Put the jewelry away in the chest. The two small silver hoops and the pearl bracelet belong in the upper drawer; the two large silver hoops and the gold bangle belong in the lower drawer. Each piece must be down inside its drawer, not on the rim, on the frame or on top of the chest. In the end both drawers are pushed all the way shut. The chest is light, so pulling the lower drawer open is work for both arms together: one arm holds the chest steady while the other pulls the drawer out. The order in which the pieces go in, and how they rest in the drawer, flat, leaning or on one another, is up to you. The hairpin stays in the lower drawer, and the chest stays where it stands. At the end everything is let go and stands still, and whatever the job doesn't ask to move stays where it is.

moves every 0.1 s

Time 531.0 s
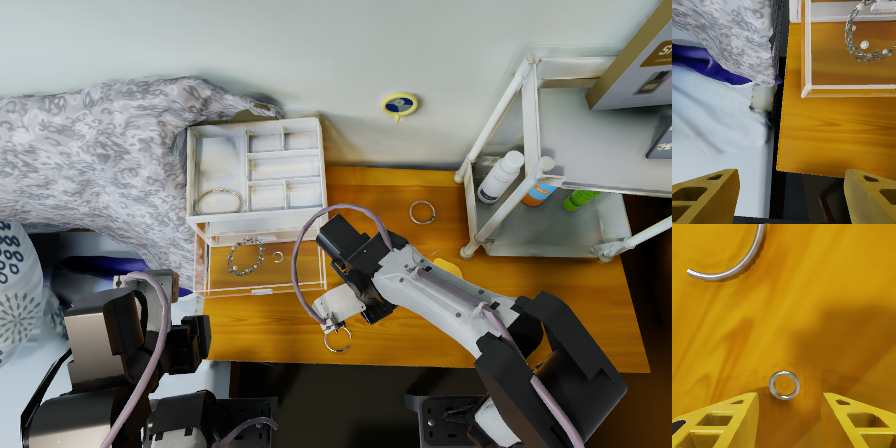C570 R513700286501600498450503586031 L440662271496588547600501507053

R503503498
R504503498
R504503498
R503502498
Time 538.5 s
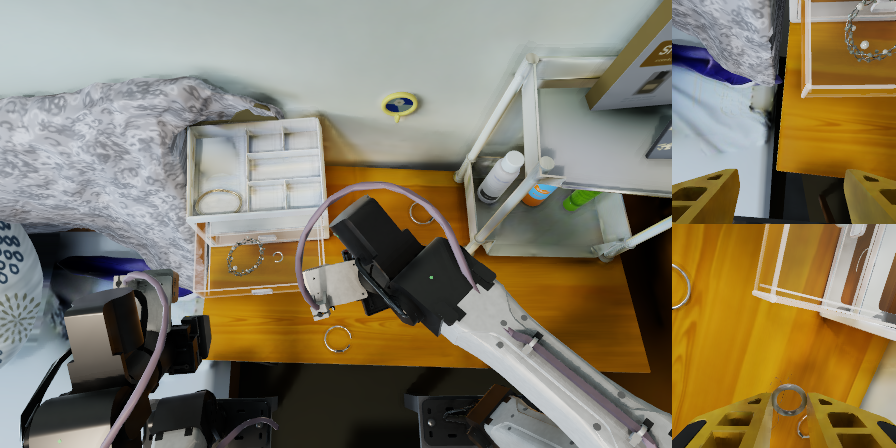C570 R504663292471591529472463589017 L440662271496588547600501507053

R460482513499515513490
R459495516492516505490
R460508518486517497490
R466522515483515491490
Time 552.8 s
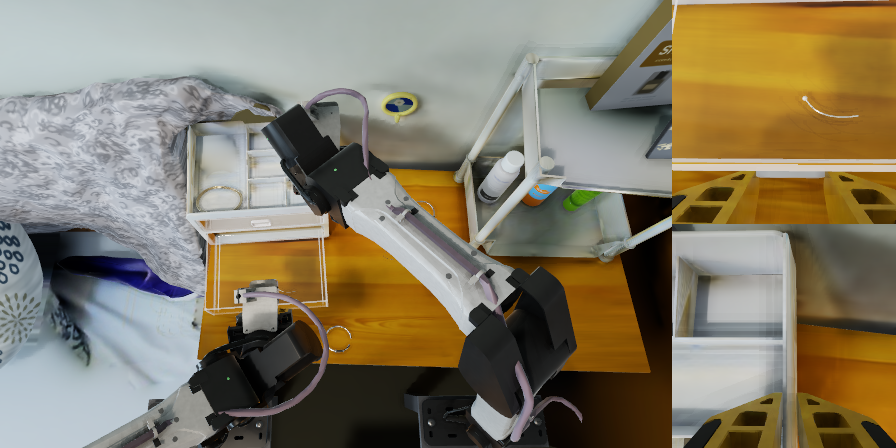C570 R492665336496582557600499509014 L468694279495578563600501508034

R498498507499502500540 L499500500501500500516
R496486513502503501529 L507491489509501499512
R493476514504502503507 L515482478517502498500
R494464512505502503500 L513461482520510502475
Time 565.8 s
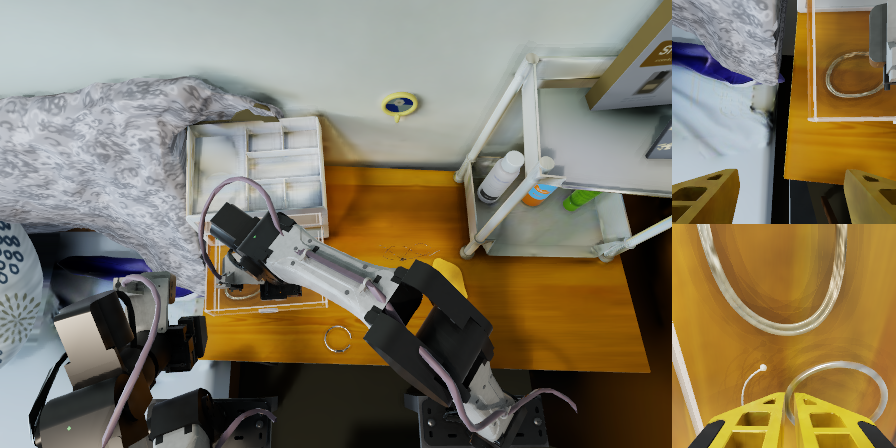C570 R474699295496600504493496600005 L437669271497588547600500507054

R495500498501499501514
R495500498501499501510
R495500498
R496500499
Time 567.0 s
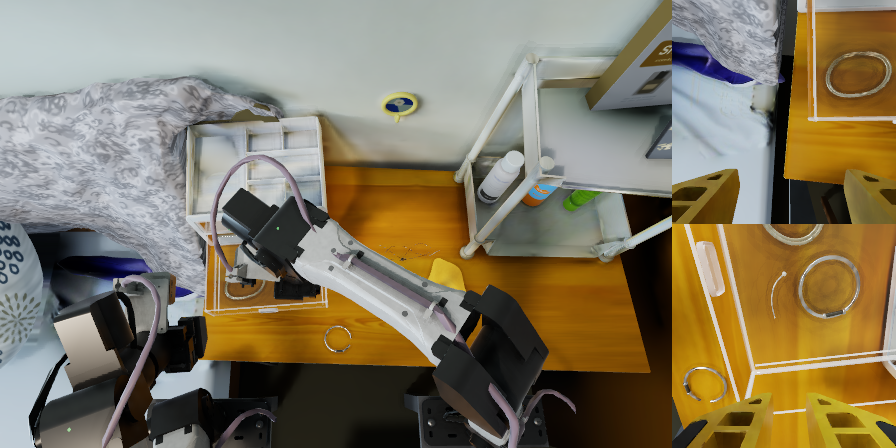C570 R484680291497600503502497600016 L437669271497588547600500507054

R538493442498526500506
R533519436496524498500
R527529440497523498500
R520534458498517499500
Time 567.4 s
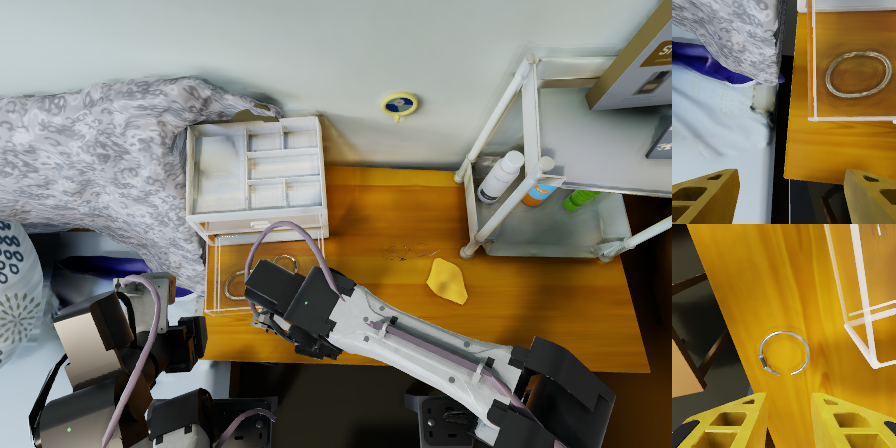C570 R495686268501600500525500597021 L437669271497588547600500507054

R514537473499512500500
R508533488500508500500
R506529494500505500500
R504518498
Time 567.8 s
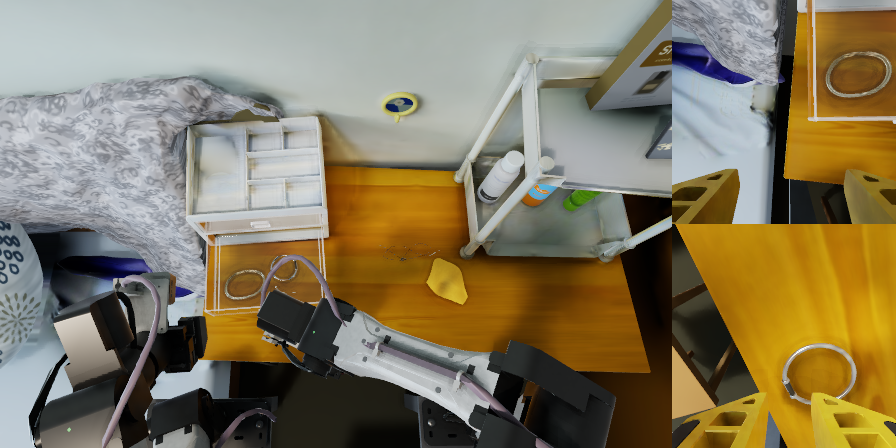C570 R497698264500600500532500595021 L437669271497588547600500507054

R506509498
R503501499
hold
hold
R500506500
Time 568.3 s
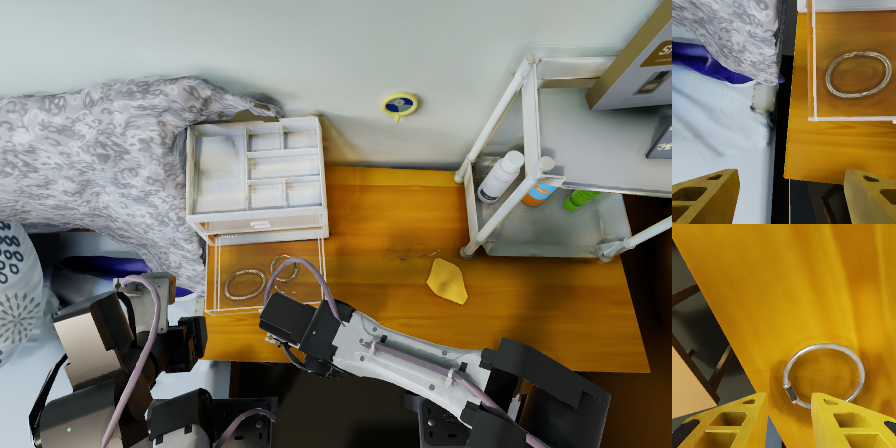C570 R497699263501600500533500594021 L437669271497588547600500507054

R499512500
R502515498
R506515497499499497500
R508512496499499496500
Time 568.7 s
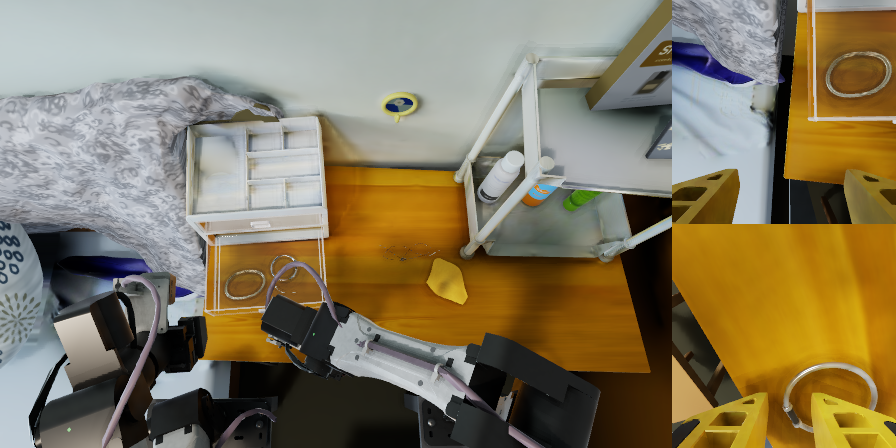C570 R497703263501600500533500594021 L437669271497588547600500507054

R509510496499500496500
R510510496498500495500
R512512495498500495500
R512512495498499495479
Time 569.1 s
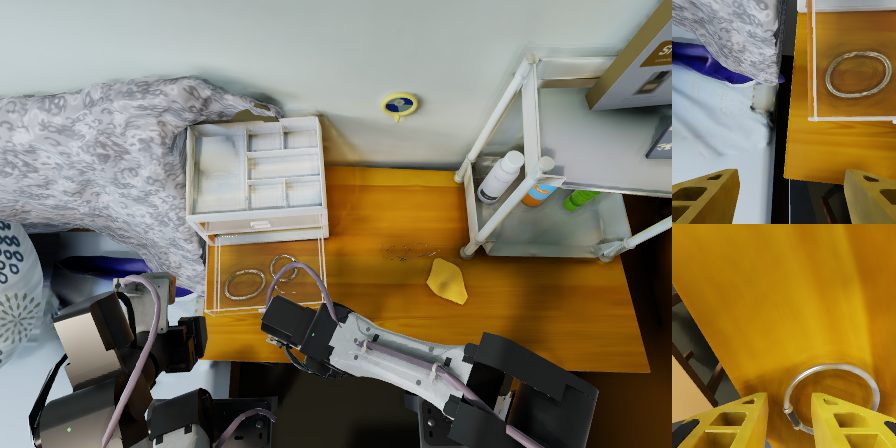C570 R498704263501600500533500594021 L437669271497588547600500507054

R512512495498499495479
R512510494498499494495
R512509494498499494500
R512509495498499495500
R512509495498499495500
R506497497499499498498
R499484500500499501498
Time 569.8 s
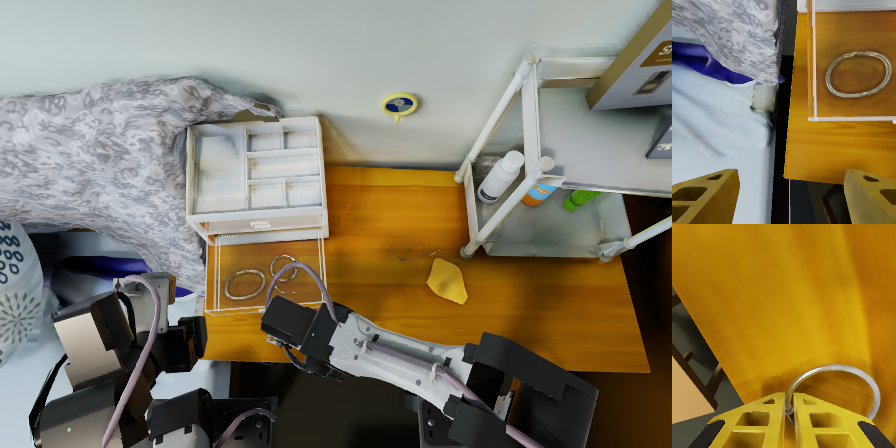C570 R498704263502600500533500594003 L437669271497588547600500507054

R498475500
R495467502
R489465504503499505498
R488468505503500506498
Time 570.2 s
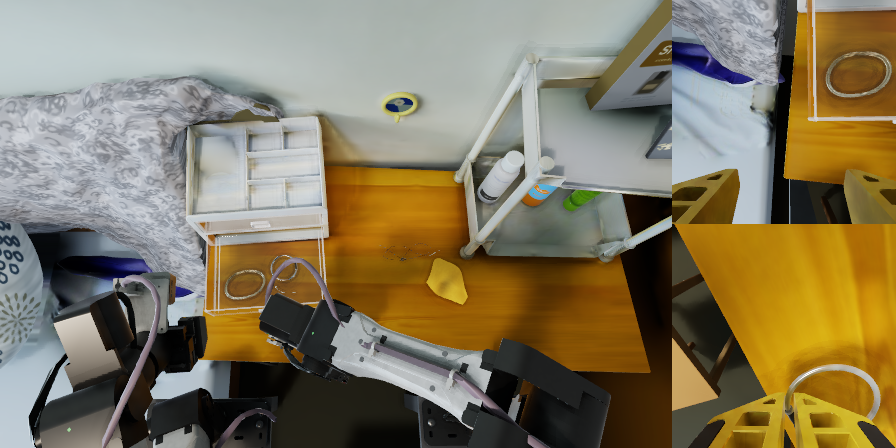C570 R499698262504600499533500594003 L437669271497588547600500507054

R491478504502500505498
R493484504502500504498
R494486503502500503498
R494487503502500504498
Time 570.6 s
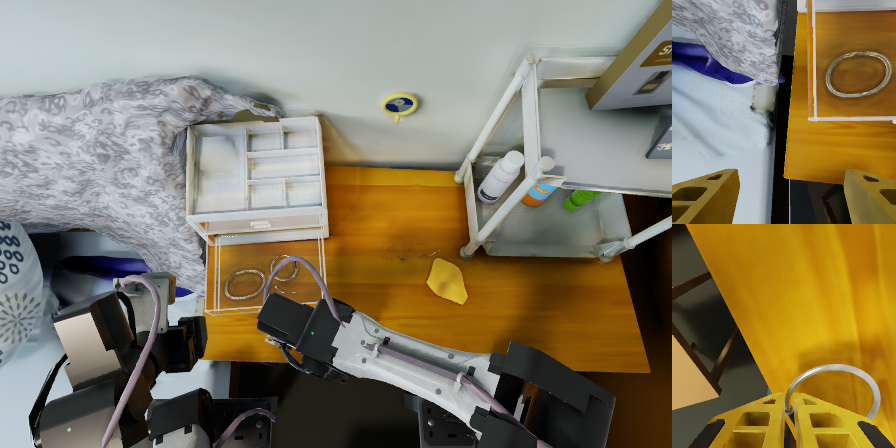C570 R499696262504600499533500594003 L437669271497588547600500507054

R494487503502500504498
R494487503502500504498
R494489503502500503498
R496493502
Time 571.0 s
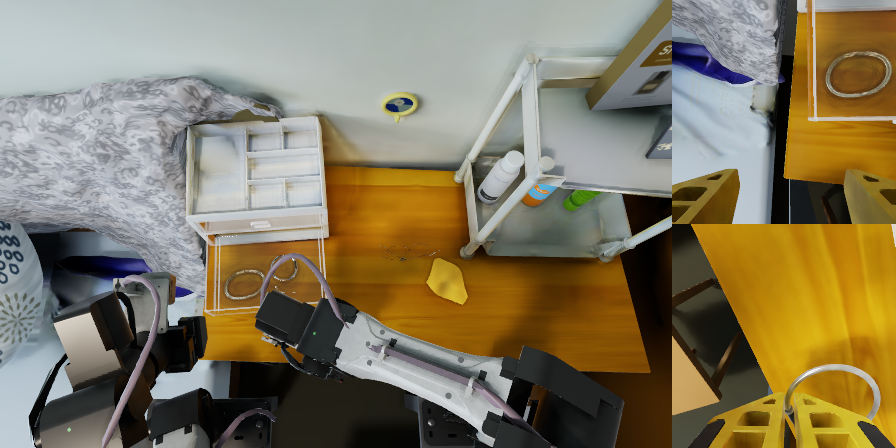C570 R497693263500600500533500594003 L437669271497588547600500507054

R499498501
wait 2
R500496501501499501498
R500492502502498502498
R499484503503497504498
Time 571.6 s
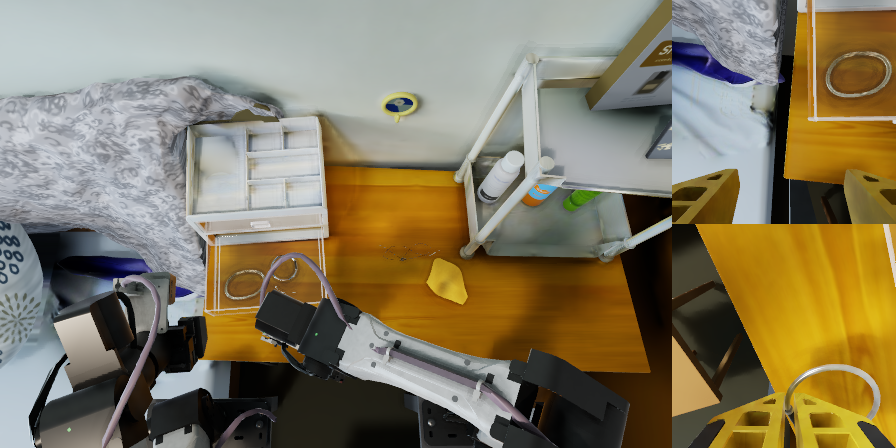C570 R497692263499600501533500594003 L437669271497588547600500507054

R499480504504495506498
R492470512508490510498
R487463519512486513498
R480465531514482513498
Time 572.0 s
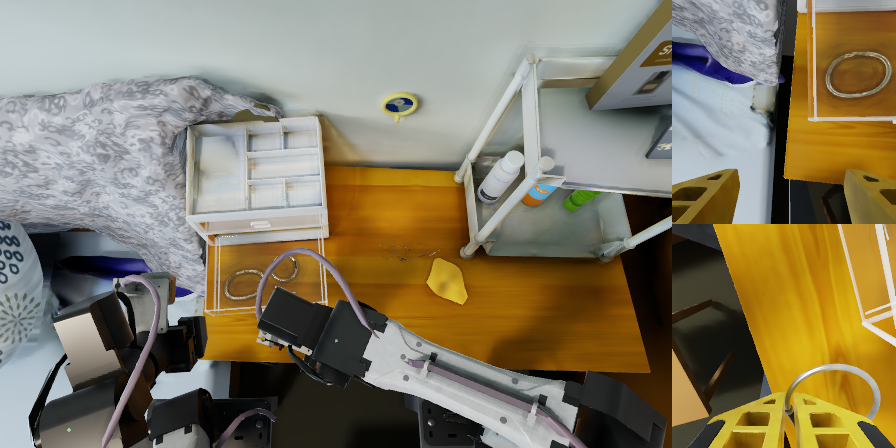C570 R494681266486599508525496597003 L437669271497588547600500507054

R476472539515479512498
R472488548513478507498
R472501549510478501498
R475521547504480492498
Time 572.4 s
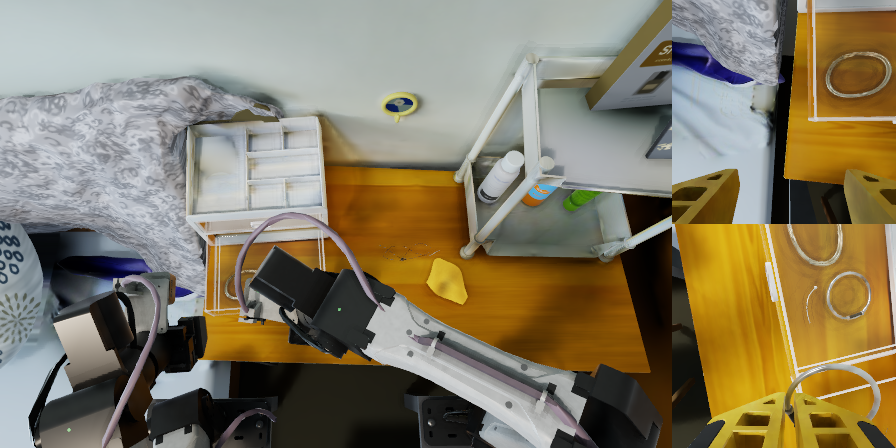C570 R484674280474595517509485598003 L437669271497588547600500507054

R479535544499482486498
R487544537494486483498
R493549531492490483498
R498546521493493487498
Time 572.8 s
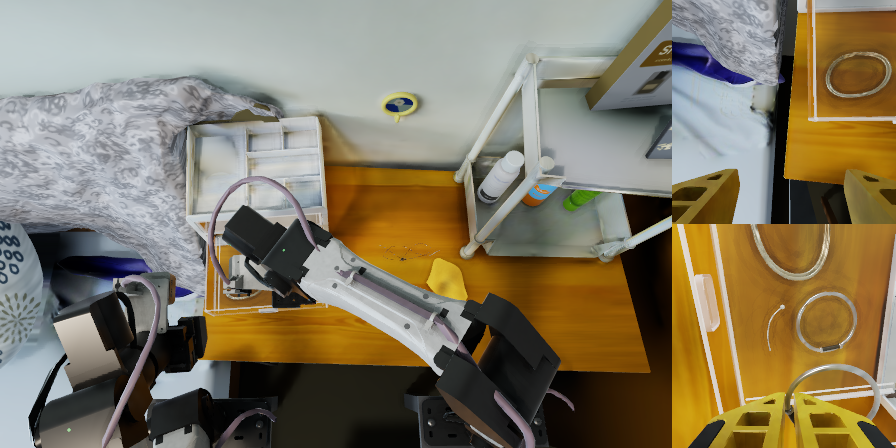C570 R479686292489599510496490599003 L437669271497588547600500507054

R500542515494496491498
R503535509496497495498
R503532507497498497498
R503525505498498498498
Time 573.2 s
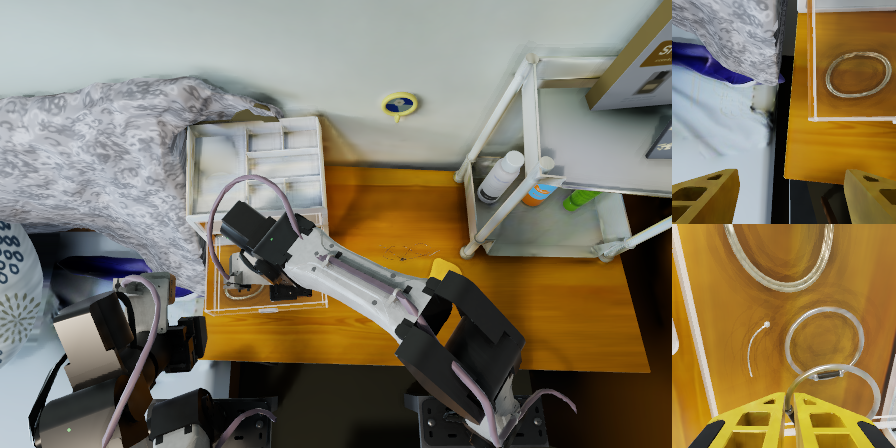C570 R478694295492599507493492599003 L437669271497588547600500507054

R507522501497498497498
R508520500497499496514
R508519500497499496514
R509519500497499496510
